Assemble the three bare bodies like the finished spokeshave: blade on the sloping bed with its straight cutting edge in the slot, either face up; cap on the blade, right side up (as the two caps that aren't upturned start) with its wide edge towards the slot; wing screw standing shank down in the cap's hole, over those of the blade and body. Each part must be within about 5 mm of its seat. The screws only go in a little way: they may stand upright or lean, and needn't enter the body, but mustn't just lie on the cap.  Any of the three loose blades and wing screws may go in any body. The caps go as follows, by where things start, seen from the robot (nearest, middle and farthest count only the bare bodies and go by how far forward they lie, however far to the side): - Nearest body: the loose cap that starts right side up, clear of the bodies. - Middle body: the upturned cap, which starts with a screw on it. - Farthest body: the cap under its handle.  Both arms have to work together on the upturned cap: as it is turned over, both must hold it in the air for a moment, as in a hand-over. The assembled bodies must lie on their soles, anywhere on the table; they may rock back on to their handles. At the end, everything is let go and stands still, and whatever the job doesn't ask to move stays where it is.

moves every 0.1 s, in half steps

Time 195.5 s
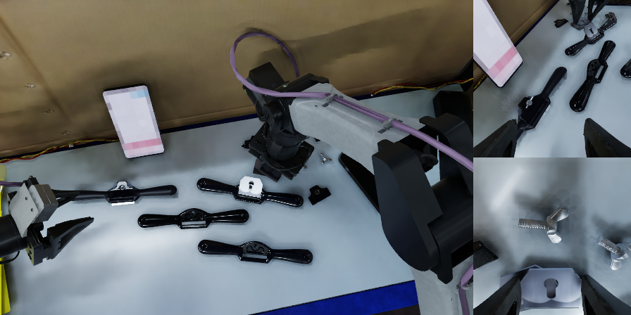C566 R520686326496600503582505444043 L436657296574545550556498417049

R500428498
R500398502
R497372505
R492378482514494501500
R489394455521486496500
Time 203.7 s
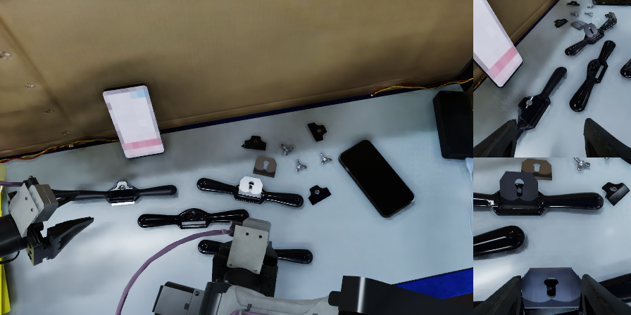C566 R509677288525562574597487478043 L436657296574545550556498417049

R504500501
hold
R504500501
hold
hold
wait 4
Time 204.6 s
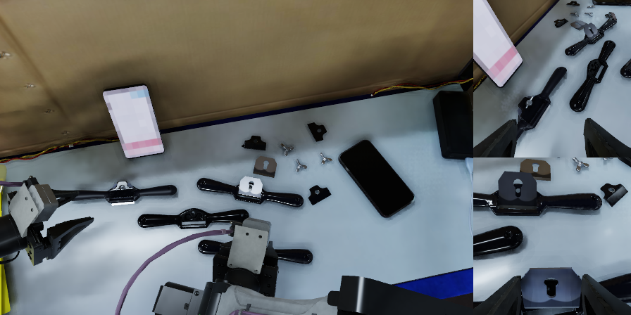C566 R510677288526562574597486478043 L436657296574545550556498417049

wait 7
R500502500
R500504500
R498506500
R496508499
R490506500
R485504501
R486502499
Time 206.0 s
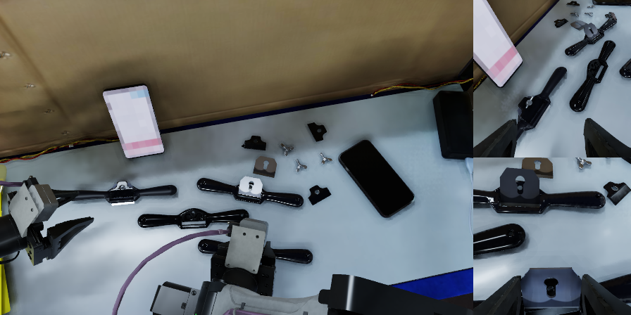C566 R508678288526561574596485478043 L436657296574545550556498417049

R492502498
R497502497
R497502497
R497502497501498504500
R497502497501494506500
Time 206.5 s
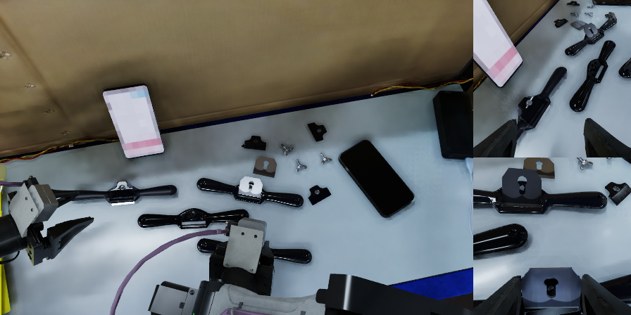C566 R508678288526561575596485478043 L436657296574545550556498417049

R496504499501486513500
R498506500502480521500
R498506500497476524500
R490506498491476525500
R482506500483482521500
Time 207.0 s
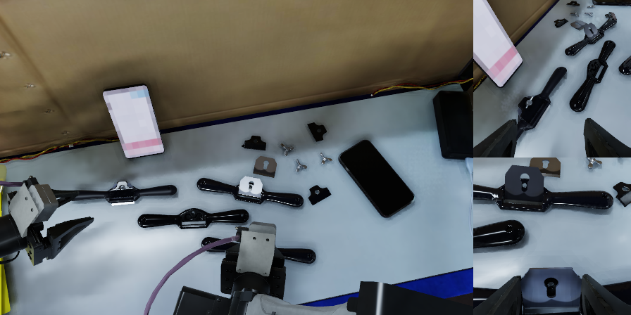C566 R510679288514561578599492488043 L436657296574545550556498417049

R480506500480488518500
R480506498482492515500
R485506493485494513500
R488504491487496512500
R490504490490496510500
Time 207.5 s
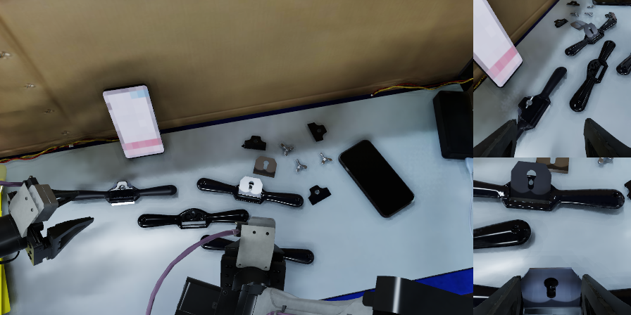C566 R509680289511565575599494491043 L436657296574545550556498417049

R490504490490496510500
R490504492490496510500
R490504492490496510500
R490504490490496510500
R490504490490496510500
R490504490490496510500
R490504492490496510500
R490504492490496510500
R492504492492496508500
R493504492492498508500
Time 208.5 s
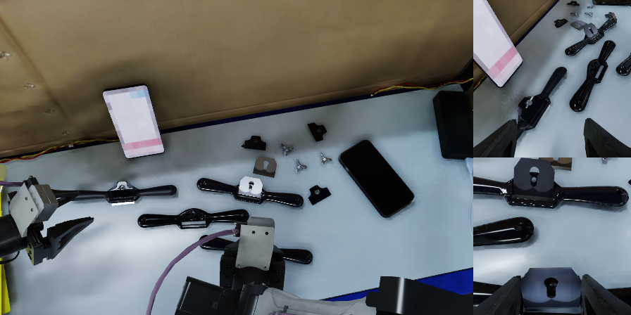C566 R509680288510566574600495492043 L436657296574545550556498417049

R495504493492498507500
R495504493492498507500
R495504493492498507500
R495504495492498507500
R495504495492498507500
R495504493492498507500
R495504493494498507500
R495504493494498507500
R495504493494498507500
R495504495492498507500
R495504495492498507500
R497504495495498505500
R497502495495498505500
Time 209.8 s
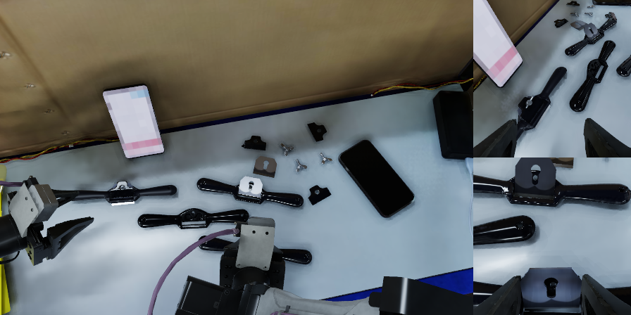C566 R508680288508567574600497492043 L436657296574545550556498417049

R497502495495498503500
R497502495495498503500
R499502496
R499502496
R499502496
R499502496
R499502496
R499502496
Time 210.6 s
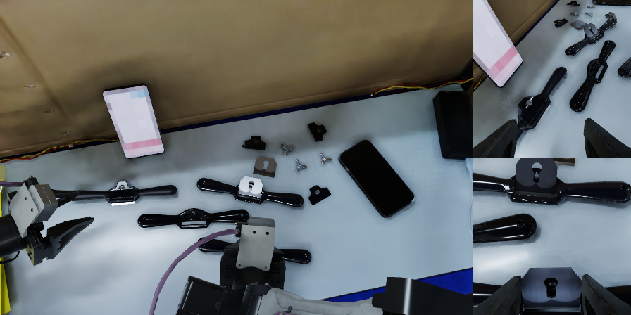C566 R508680288507568573600498493043 L436657296574545550556498417049

hold
hold
hold
R500502500500500500515
R500502500500500500515
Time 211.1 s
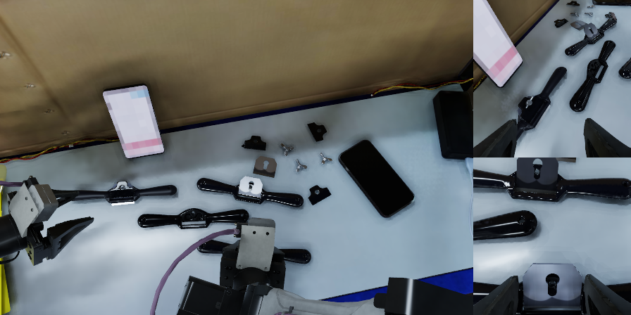C566 R508681287506569572600498493048 L436657296574545550556498417049

R500500502500502500510
R501496504
R501496504
R501494506
R499490506
R499484506
R500472502
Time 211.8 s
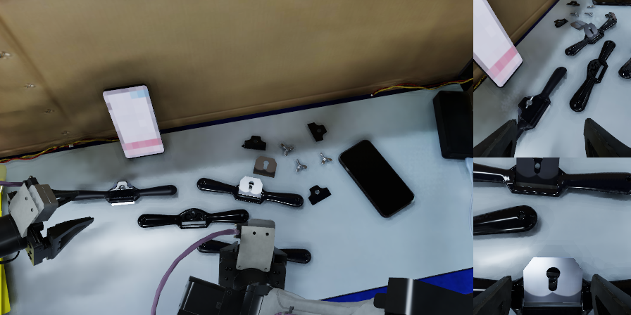C566 R508681287506570571600498494057 L436657296574545550556498417049

R498458498504502501500
R495442485495502503500
R491430476487502505500
R489438475485502505500
R497452477485504501500
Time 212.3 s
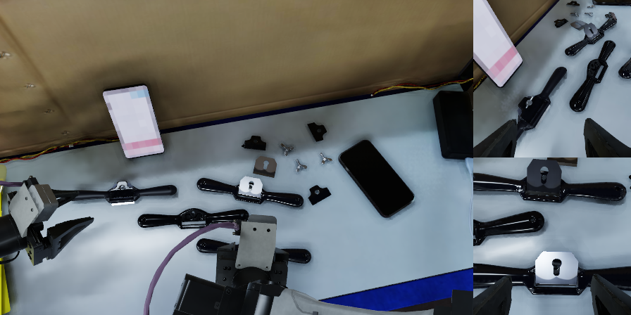C566 R507672284503575566600501494057 L436657296574545550556498417049

R505478485491504496500
R506490489495504495500
R503490495
R496488499
R493486503505504503500
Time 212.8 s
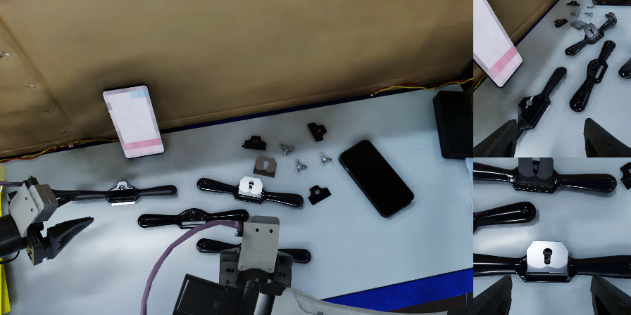C566 R508671282506578562600497494057 L436657296574545550556498417049

R491484504505504503500
R491484504505502503500
R491484504505502503500
R491484504505502503500
R491484504505502503500
R491484504505502503500
R491484504505502503500
R491484504505502503500
R491486504505502503500
R493488505505502503500
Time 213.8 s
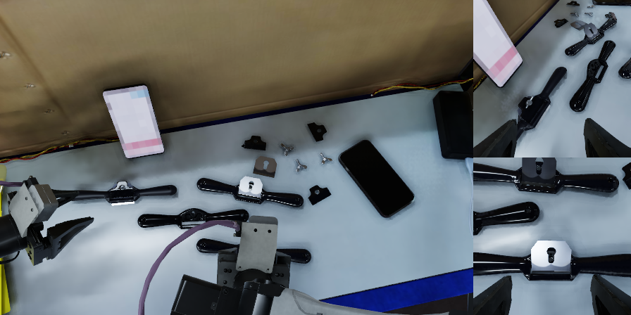C566 R507671281505578562600498493057 L436657296574545550556498417049

R499492506506502501500
R501492506
R501492506
R501492506
R501492506
R501492506
R501494504
R499496504
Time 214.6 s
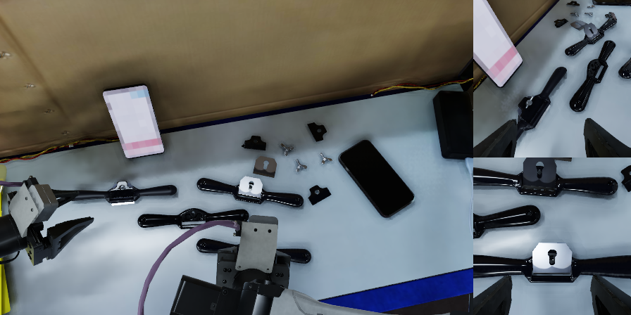C566 R507670282506577563600499493057 L436657296574545550556498417049

hold
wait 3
R502500511496502501500
R504502521492502500500
R508504549479504504500
R511508570466504505500
